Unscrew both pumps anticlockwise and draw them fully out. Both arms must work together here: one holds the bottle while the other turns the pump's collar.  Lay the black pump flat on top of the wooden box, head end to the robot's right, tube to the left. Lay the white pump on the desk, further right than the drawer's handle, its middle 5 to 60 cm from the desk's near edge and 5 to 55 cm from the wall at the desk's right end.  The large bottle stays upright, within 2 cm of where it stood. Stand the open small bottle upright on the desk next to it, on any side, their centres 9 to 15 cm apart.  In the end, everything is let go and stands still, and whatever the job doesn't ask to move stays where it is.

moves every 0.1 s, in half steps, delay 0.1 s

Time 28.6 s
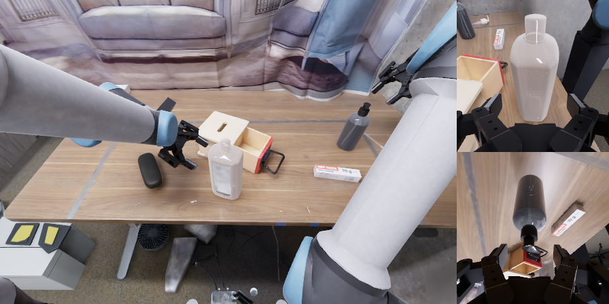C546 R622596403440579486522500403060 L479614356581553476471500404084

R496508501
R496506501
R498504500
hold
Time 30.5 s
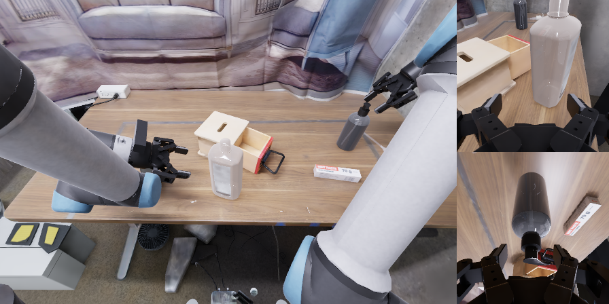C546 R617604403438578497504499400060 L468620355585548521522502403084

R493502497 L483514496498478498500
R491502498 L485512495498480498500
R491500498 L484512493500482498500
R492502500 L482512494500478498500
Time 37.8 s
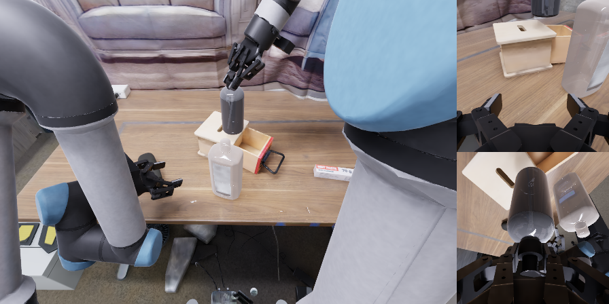C546 R492573382446580474543500410029 L455628353565544562569500428084

R332498377499490504490
R398498416498494502490
R454500459
R489500488
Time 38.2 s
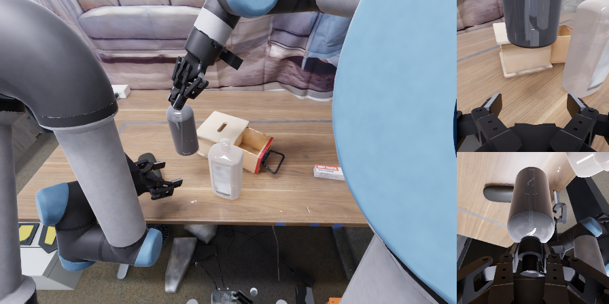C546 R464573362446579470548500413029 L455628353565544562569500428084

hold
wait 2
R499538504
R497618507
R498688502
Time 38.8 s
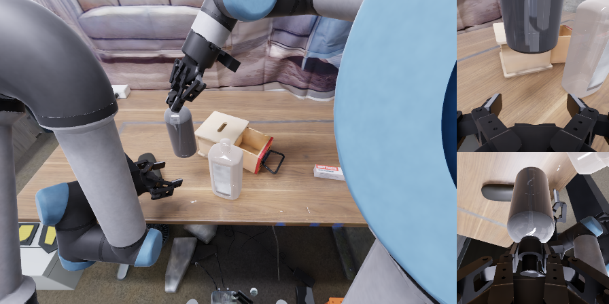C546 R464576362446579470549500413029 L455628353565544562569500428084

R501676494
R501596494
R500530498
R500506500
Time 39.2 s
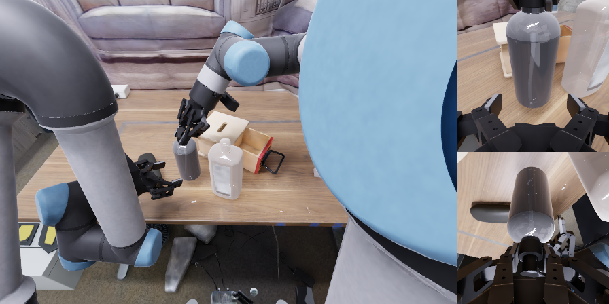C546 R464601361446579471549501413029 L455628353565544562569500428084

R500506500
R500504500
hold
hold
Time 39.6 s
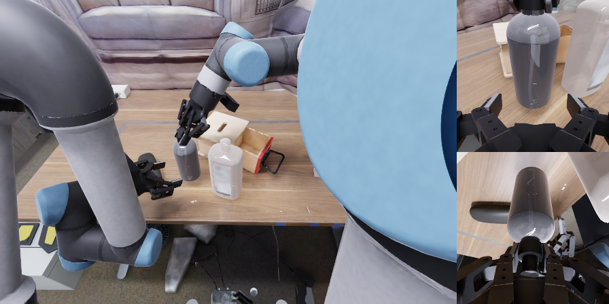C546 R464601361446579470549500413029 L455628353565544562569500428084

hold
R500506500 L508504508
R498512500 L514506517
R498516500 L519510522
R498516500 L517510523
R500512498 L514508515
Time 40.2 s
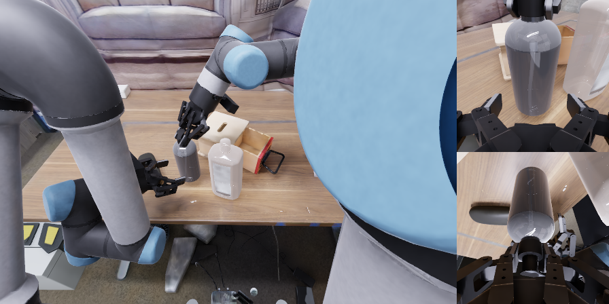C546 R463603361446579470549500413029 L458629356565544562569500428084

R500512498 L511506514
R500512498 L513508513
R500512498 L514508515
R500510498 L513508513
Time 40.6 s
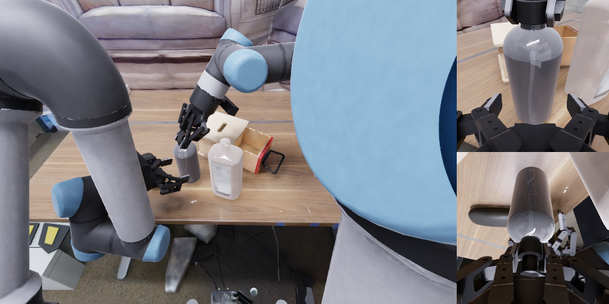C546 R463605362446579470549500413029 L460629358565544562569500428084

R500510498 L511506514
R500512498 L511508514
R500510498 L511506512
R500510498 L508508510
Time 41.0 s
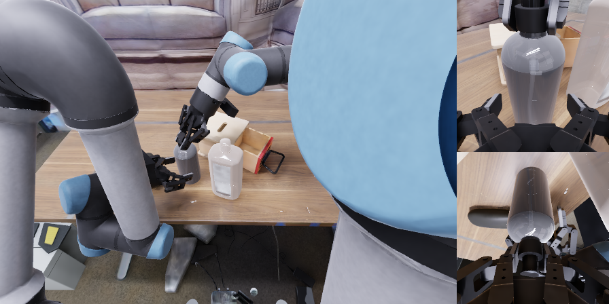C546 R463606362446579470549500413029 L462630360565544562569500428084

R500508498 L508506508
R499508496 L508506508
R499508496 L508506508
R500508498 L506506509
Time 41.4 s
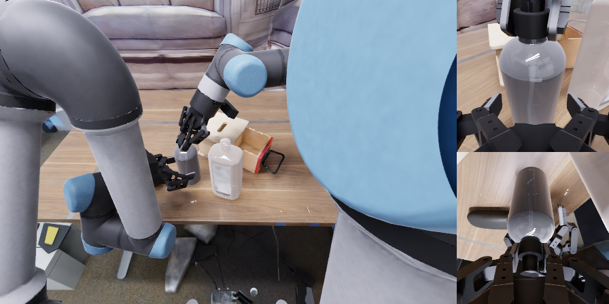C546 R463607361446579470549500413029 L464631362565544562569500428084

R500506498 L506506507
R500506498 L505506505
R500504498 L505506505
R500504498 L504504507
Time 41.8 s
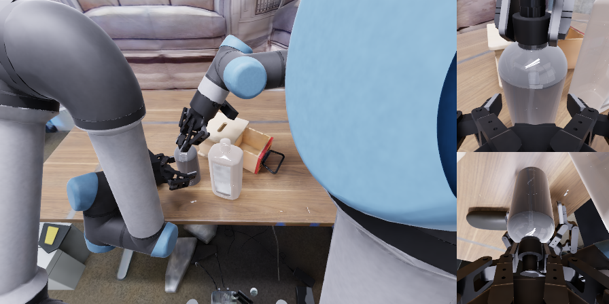C546 R463608361446579470549500413029 L465631362565544562569500428084

R500504498 L504504507
R500506498 L503504505
R500504500 L505504505
R500504500 L505504505
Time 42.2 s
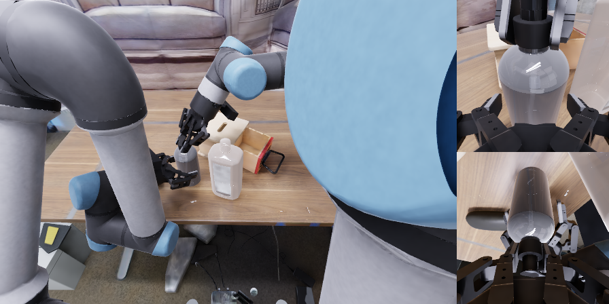C546 R463609361446579470549500413029 L465631363565544562569500428084

R500504500 L506504507
R500504500 L503504505
R500504498 L503506505
R500504498 L503506505
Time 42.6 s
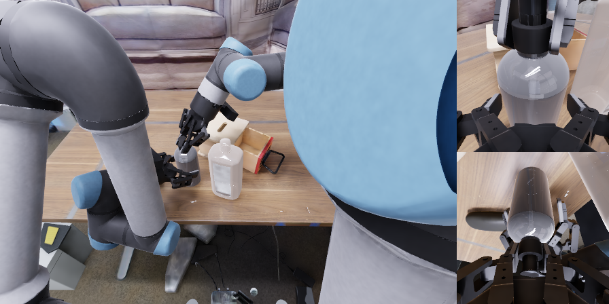C546 R463609361446579470549500413029 L466631364565544562569500428084

R500504498 L506506507
L503504505500498500460
L501504504500498500460
L500504502500498500460
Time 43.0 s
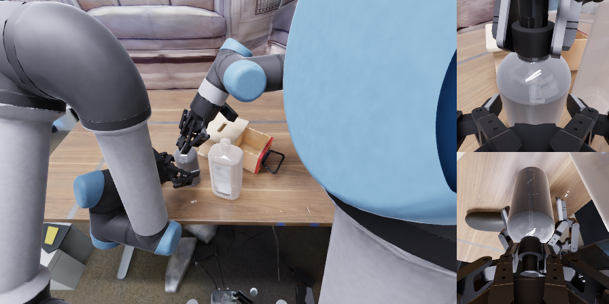C546 R463610361446579470549500413029 L467632365565544563570500428076

L500504500500500500460
L500504500500500500460
L500504500500500500460
L500504500500500500460
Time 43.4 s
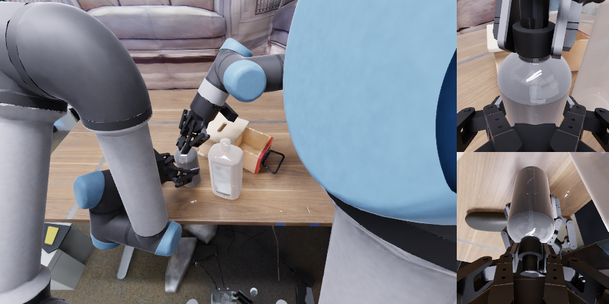C546 R463610361446579470549500413029 L466632365564544563570501428065

L500504500
hold
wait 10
R502500500500482500490
R502500498500466500490
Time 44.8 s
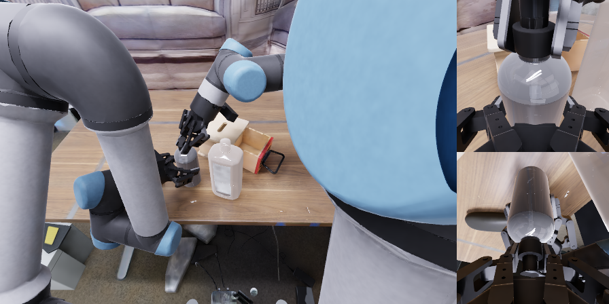C546 R463610361446579470549500413029 L466632365564543563570501429065

R502500498500452500490
R502502498500454500490 L500504500
R502502498500454500490 L500504500
R503502497500454500490
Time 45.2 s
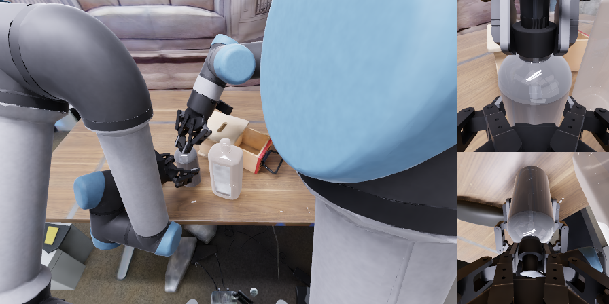C546 R463610361456579457570500429029 L466632365564543563570501428065

R503502497500452500490
R503502497500452498490
R503502497500452498490
R503502497500452498490
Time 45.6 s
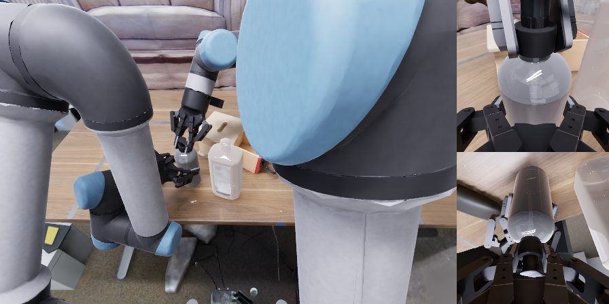C546 R464610360470579446588500452029 L466632365564543563570501428065

R503502497500452500490
R504502499500454500490
R504500499500454500490
R504502499500452500490
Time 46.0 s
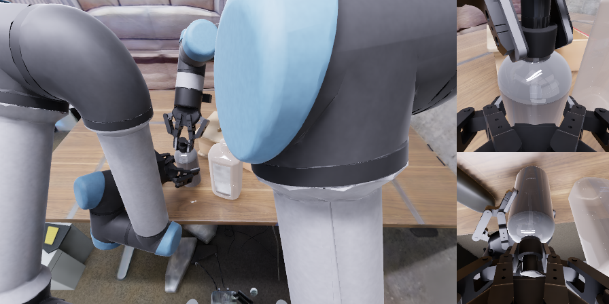C546 R464610360487579440598501480029 L467632365564543563570501428065

R504502499500452500490
R506502499500452500490
R506502499498454498490
R506500501498454498490
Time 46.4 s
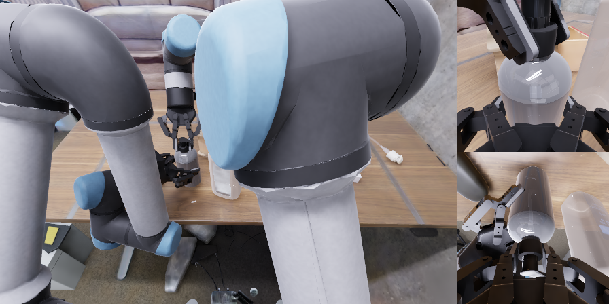C546 R465610360505579439600501509029 L467632365564543563570501428065

R505500503498454498490
R505502503500454498490
R505502503500456498490
R505502503498458498490
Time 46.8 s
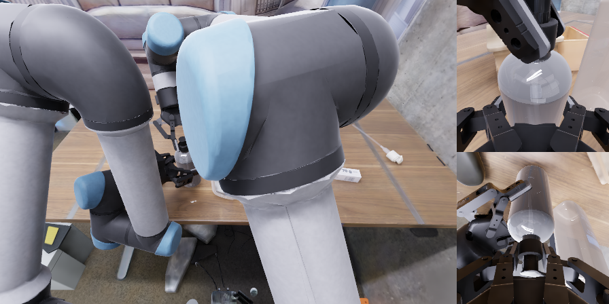C546 R465609360522579442593500536029 L467632365564543563570501428065

R505502503496460501490
R505502503497460503490
R503500503498460502490
R503500505500460500490
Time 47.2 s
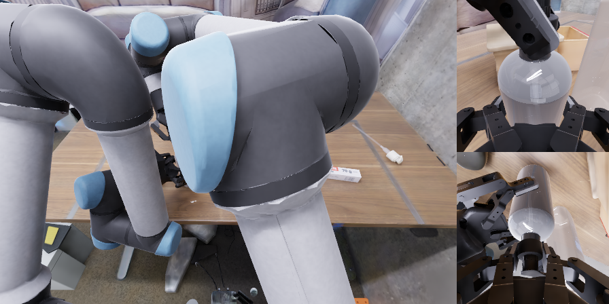C546 R466609361535578449581502559029 L467632365564543563570501428065

R503500505502460498490
R503502505502458500490
R501502506500472500490
R501502504500488500490
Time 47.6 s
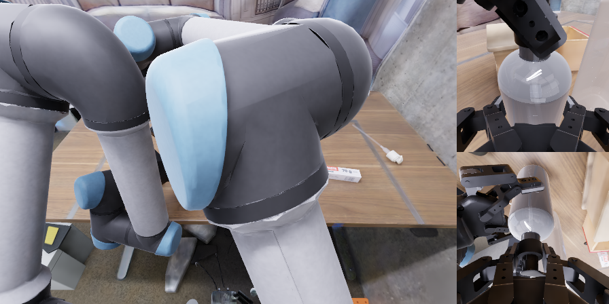C546 R466608361547578459564501577029 L467632365564543563570501428065

hold
hold
hold
R501454504502502500490
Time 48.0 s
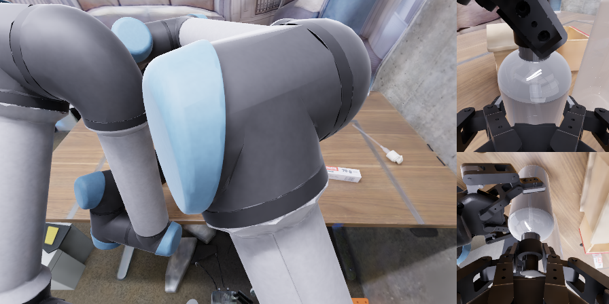C546 R466608361548578460562501578029 L467632365564543563570501428065

R501408504504504499490
R497370507
R494366510
R491364514
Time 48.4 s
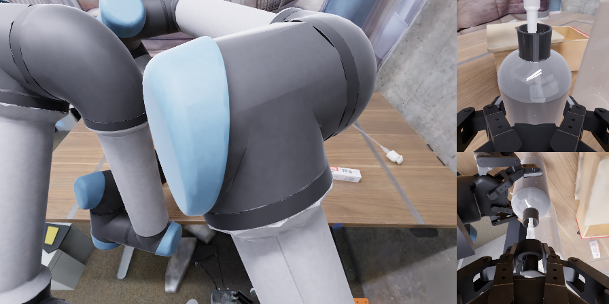C546 R466593362548578460564500577029 L467632365564543563570501428065

R489368515
R494376518501498504490
R500382520502498508490
R526408535507494521490
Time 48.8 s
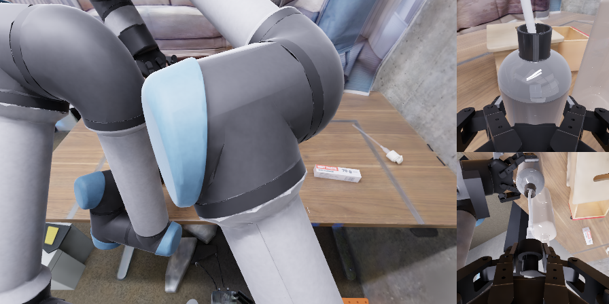C546 R464570364547579461563501578029 L467632365564543563570501428065

R550428550511490530490
R546464539510492525490
R523476520506496511490
R504494501
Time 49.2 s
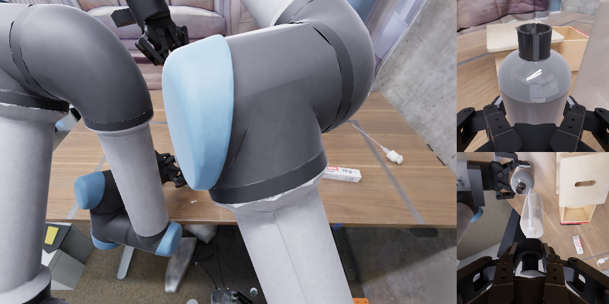C546 R470559371537587467559505581029 L467632365564543563570501428065

R504494501
R504494499
R502492502
R502494500
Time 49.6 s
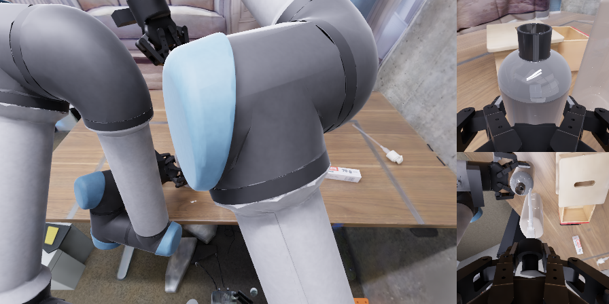C546 R470559371537587468559505581029 L467632365564543563570501428065

hold
hold
hold
R501504504498500502490
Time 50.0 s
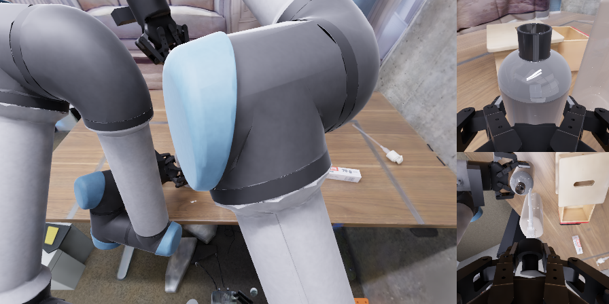C546 R470558371537587468559505581029 L467632365564543563570501428065

R503516512495500507490
R501534524493500516490
R504556536490498527490
R504570546489498535490
R510584553489496543490
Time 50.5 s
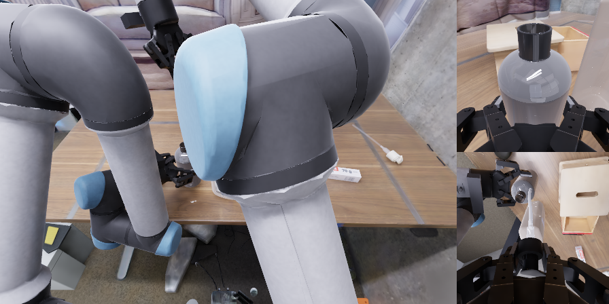C546 R471565376527589464557515581029 L467632365564543563570501428065

R513592561493496551490
R520600563494494557490
R524602564499492562490
R532602563506490564490
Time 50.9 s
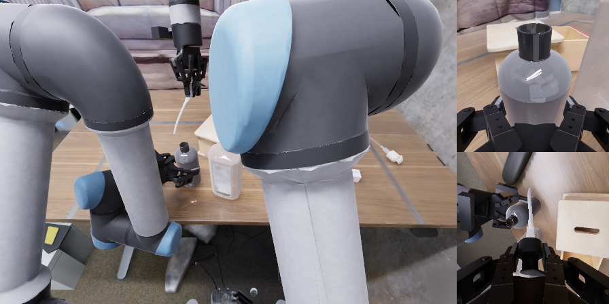C546 R473582387499592460547536581029 L467632365564543563570501428065

R540598559515490566490
R546592551521490567490
R550584542529490565490
R554574533534490562490
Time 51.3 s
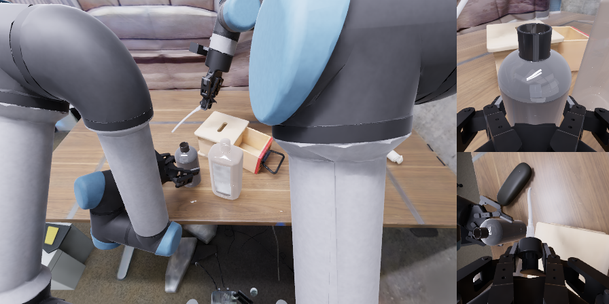C546 R481600397464587467524543587029 L467632365564543563570501428065

R556562522539490557490
R556550512540492551490
R552538503541494544490
R549526497539496538490
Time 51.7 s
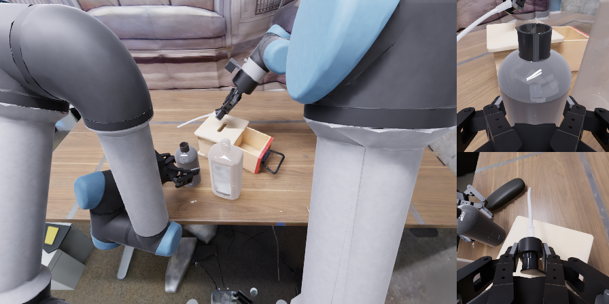C546 R491612401437576484507526596029 L467632365564543563570501428065

R543518492538496533490
R535512490532498526490
R524508489526498517490
R515502493517500511490
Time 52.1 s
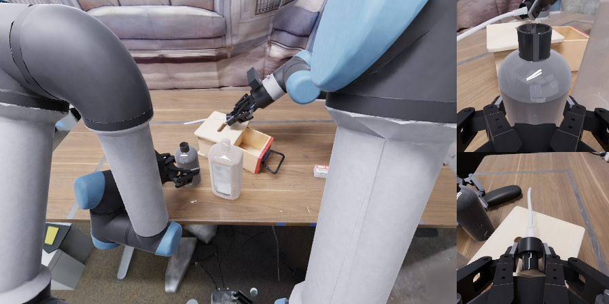C546 R498615400423564498502505600029 L467632365564543563570501428065

R507498496507500505490
hold
hold
hold
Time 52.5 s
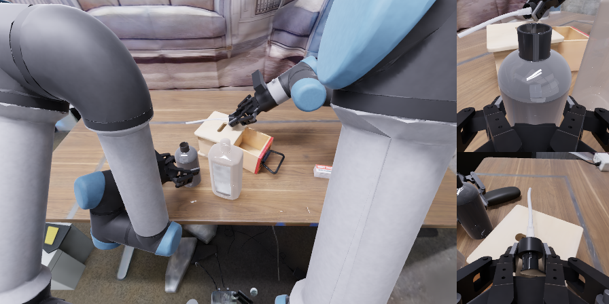C546 R499615399421562501501500600029 L467632365564543563570501428065

hold
R500502498
R500504498
R500506500
R500506500
R500508500
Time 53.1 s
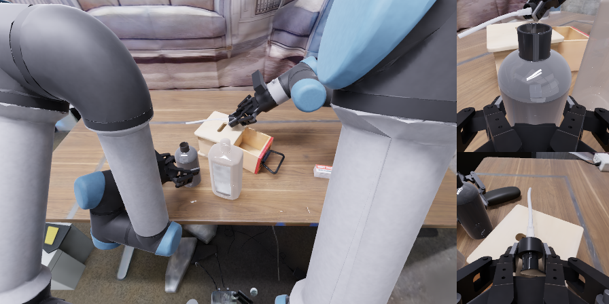C546 R499615399421562501501500600029 L467632365564543563570501428065

R500510500
R500510500
R500512500
R500512500
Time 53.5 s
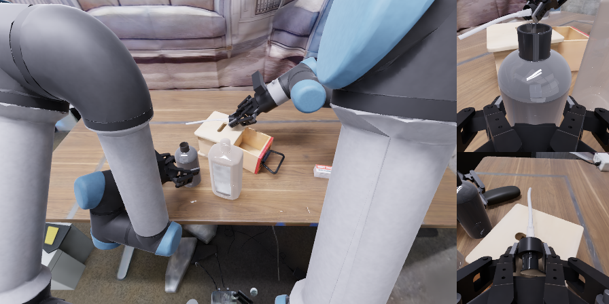C546 R499616399421562501501500600029 L467632365564543563570501428065

R500514500
R500512498
R500512498
R500510498
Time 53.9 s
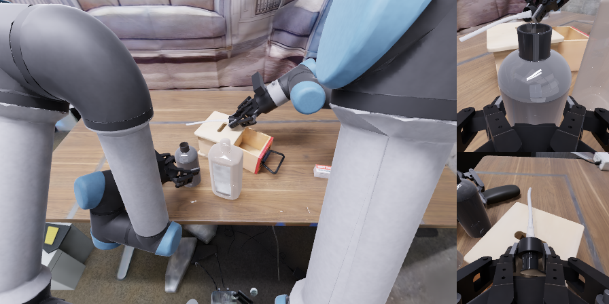C546 R499617399421562501501500600029 L467632365564543563570501428065

R500508498
R500508498
R500508498
R500506500
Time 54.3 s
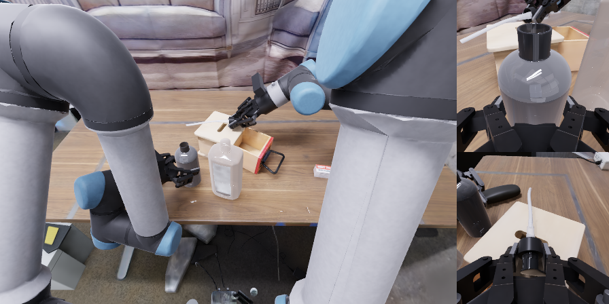C546 R499618399421562501501500600029 L467632365564543563570501428065

hold
hold
R500500500500500500531 L500502500498500500520
R500500500500500500531 L500502500498500500520
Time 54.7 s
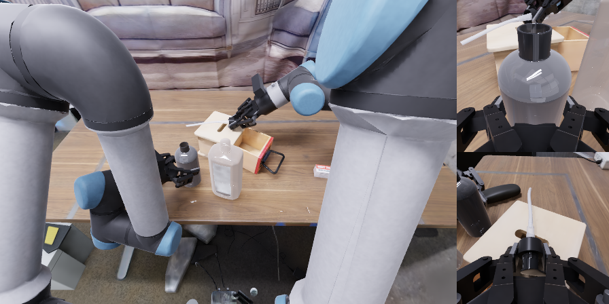C546 R499618399421562501501500600029 L467632365564543563570501428065

R500500500500500500531 L500502500498500500520
R500500500500500500523 L500502500500500500515
R500500500500500500510
hold
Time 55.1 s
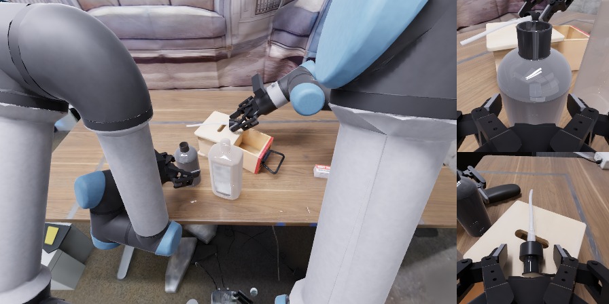C546 R499618399421562501501500600060 L467632365564544563570500428085

hold
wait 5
R515472501 L472472473
R531442499 L445448447
R533406501 L424426425
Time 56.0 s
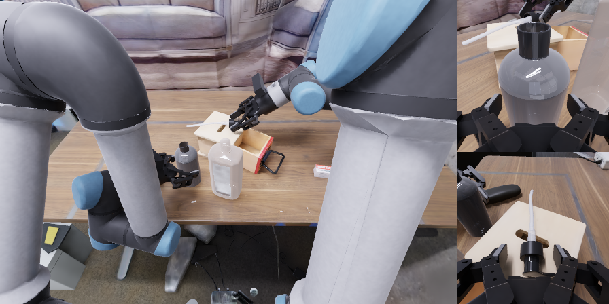C546 R501616399421561501501501600060 L464630362564544563570500428085

R523388501 L424428427
R509420502 L450454452
R504460501 L477480478
R500494500
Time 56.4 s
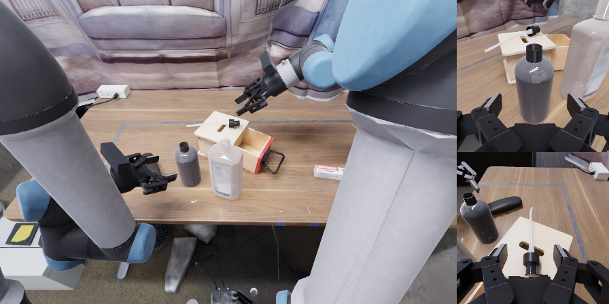C546 R504601399421561501501501600060 L453619352564543563570501428085

R500496500
R500496500
hold
hold
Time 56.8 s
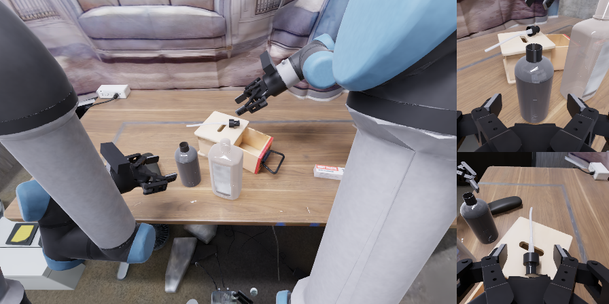C546 R504601399421561501501500600060 L453619352564544563570500428085

hold
hold
hold
hold
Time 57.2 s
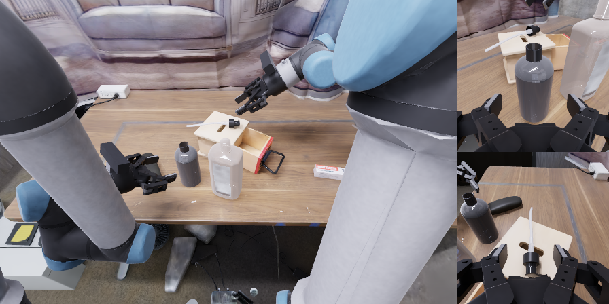C546 R504601399421562501501500600060 L453619351564544563570500428085

hold
hold
hold
hold
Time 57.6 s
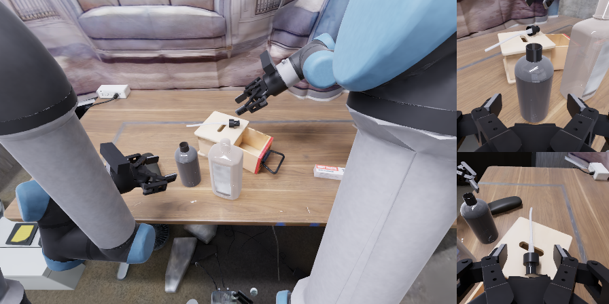C546 R504601399421562501501500600060 L453619351564544563570500428085

done
